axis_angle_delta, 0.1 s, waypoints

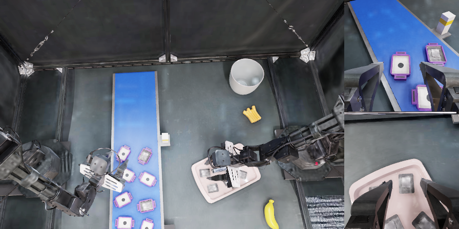R -49 -116 39, -3 72 -69, 100 0 -4, 42. L 5 193 75, 75 -41 -51, -48 -88 1, 56. Camera -238 21 1019, 39 -2 -92, -6 -100 0

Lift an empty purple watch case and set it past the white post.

right position: 0.0 0.2 -2.0; rotation: 0.71 -0.68 0.20 0.3; gripper: 4.1
left position: 1.2 -0.6 -2.7; rotation: -0.78 -0.08 -0.62 0.6; gripper: 5.5
